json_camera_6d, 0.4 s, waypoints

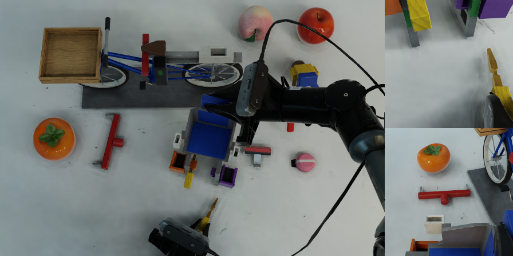R 38 -44 819, -87 -5 50, 24 -91 33, 14. L 18 190 900, 40 -49 78, 88 44 -18, 11. Camera 934, 0 -34 -94
{"right": {"position": [0.038, -0.044, 0.819], "rotation": [-0.437, -0.406, -0.802, 0.240, -0.912, 0.332], "gripper": 0.014}, "left": {"position": [0.018, 0.190, 0.900], "rotation": [0.255, -0.754, -0.606, 0.880, 0.440, -0.177], "gripper": 0.011}}

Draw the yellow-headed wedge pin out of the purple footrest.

{"right": {"position": [0.039, -0.046, 0.822], "rotation": [-0.437, -0.414, -0.799, 0.259, -0.908, 0.329], "gripper": 0.000}, "left": {"position": [0.013, 0.192, 0.910], "rotation": [0.267, -0.743, -0.613, 0.881, 0.446, -0.157], "gripper": 0.000}}
